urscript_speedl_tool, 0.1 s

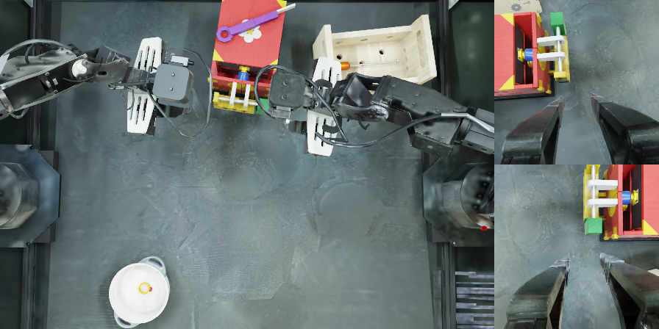R 86 762 139, -51 86 7, 12 0 99, 28. L -93 762 161, 62 78 -9, -15 1 -99, 26. Camera 952, 2 100 7, 100 -2 0

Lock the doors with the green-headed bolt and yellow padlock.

speedl(in_tool([0.000, 0.000, 0.000, 0.00, 0.00, 0.00]), a=5) # right
rq_move(137) # right
speedl(in_tool([-0.003, -0.001, -0.003, 0.00, 0.00, 0.00]), a=5) # left
rq_move(144) # left
